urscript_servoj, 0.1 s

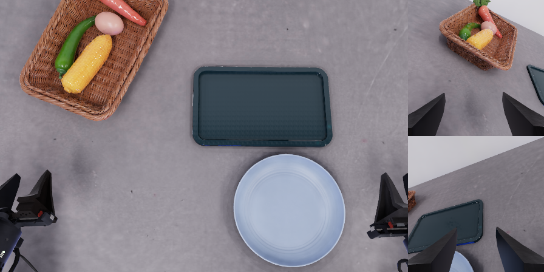R joints -13 10 8 -15 -21 17, 235 -287 145, 94 16 -30, 4 -93 -37, 42. L joints 6 22 7 -10 18 -18, 243 281 109, 89 -19 -42, 0 -91 41, 62. Camera 135 8 752, 27 0 -96, 0 -100 1
servoj([-0.2190, 0.1660, 0.1482, -0.2670, -0.3665, 0.2976]) # right
rq_move(133) # right
servoj([0.1078, 0.3918, 0.1255, -0.1716, 0.3119, -0.3192]) # left
rq_move(76) # left

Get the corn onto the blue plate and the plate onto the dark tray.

servoj([-0.3286, 0.3128, 0.2454, -0.4275, -0.5377, 0.2024]) # right
rq_move(187) # right
servoj([0.0691, 0.7577, 0.2689, -0.0109, 0.3223, -0.1927]) # left
rq_move(78) # left
